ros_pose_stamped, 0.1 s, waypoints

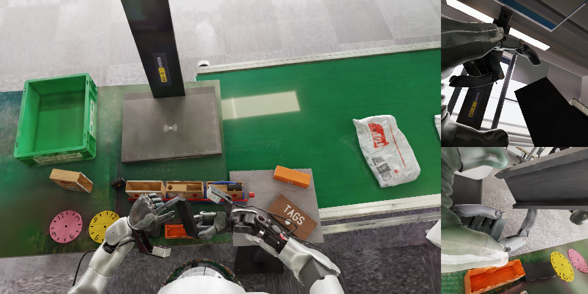R 282 49 254, -64 65 42, 47 76 -45, 53, tips 22 105 123, 23 168 124, 2 108 56, -15 114 66, -36 110 60. L 340 118 304, 47 -80 -38, -16 35 -92, 92, tips 24 -93 133, 22 -200 119, 2 -109 60, -15 -115 69, -37 -114 64. Camera 73 -34 1300, 43 -1 -90, -3 -100 -1
right_pose: {position: {x: 0.2823, y: 0.0493, z: 0.2540}, orientation: {x: -0.328, y: -0.428, z: -0.114, w: 0.834}}
right_gripper: {position: 0.0531}
right_thumb: {thumb_x: 0.0224, thumb_y: 0.1047, thumb_z: 0.1229}
right_index: {index_x: 0.0226, index_y: 0.1683, index_z: 0.1240}
right_middle: {middle_x: 0.0018, middle_y: 0.1076, middle_z: 0.0562}
right_ring: {ring_x: -0.0149, ring_y: 0.1143, ring_z: 0.0656}
right_little: {little_x: -0.0360, little_y: 0.1099, little_z: 0.0604}
left_pose: {position: {x: 0.3401, y: 0.1183, z: 0.3041}, orientation: {x: -0.204, y: 0.807, z: -0.533, w: 0.155}}
left_gripper: {position: 0.0920}
left_thumb: {thumb_x: 0.0236, thumb_y: -0.0926, thumb_z: 0.1331}
left_index: {index_x: 0.0224, index_y: -0.2005, index_z: 0.1191}
left_middle: {middle_x: 0.0017, middle_y: -0.1091, middle_z: 0.0601}
left_ring: {ring_x: -0.0148, ring_y: -0.1149, ring_z: 0.0687}
left_little: {little_x: -0.0369, little_y: -0.1143, little_z: 0.0644}

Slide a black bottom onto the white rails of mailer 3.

right_pose: {position: {x: 0.2817, y: 0.0493, z: 0.2538}, orientation: {x: -0.328, y: -0.428, z: -0.113, w: 0.834}}
right_gripper: {position: 0.0082}
right_thumb: {thumb_x: 0.0224, thumb_y: 0.1043, thumb_z: 0.1232}
left_pose: {position: {x: 0.3266, y: 0.1172, z: 0.3099}, orientation: {x: -0.137, y: 0.824, z: -0.507, w: 0.213}}
